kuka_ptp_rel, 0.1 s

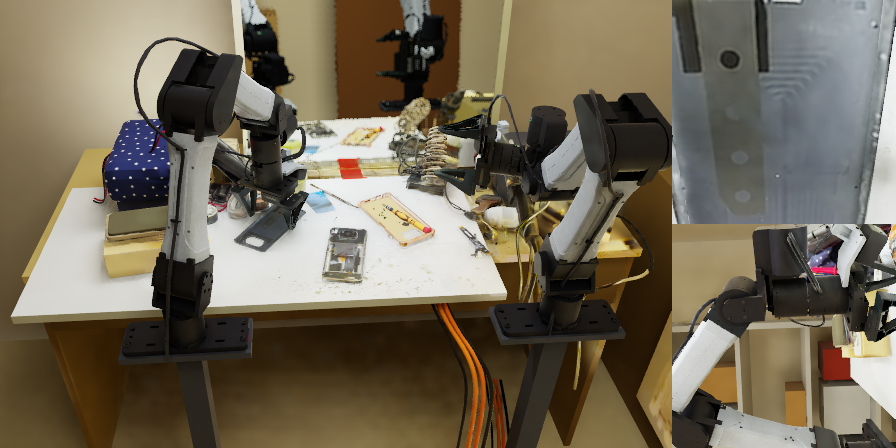R joints 0 72 16 55 -70 90, 256 -151 207, 34 94 -1, -2 0 -100, 88. L joints -23 112 74 -50 0 11, 328 175 27, 2 -1 -100, -55 -84 0, 97. Camera -772 121 788, 81 -6 -58, -7 -100 0

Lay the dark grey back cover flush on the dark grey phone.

L: PTP_REL {A1 0.00, A2 0.10, A3 0.03, A4 -0.15, A5 0.07, A6 0.00}
L: GRIP(98.1)
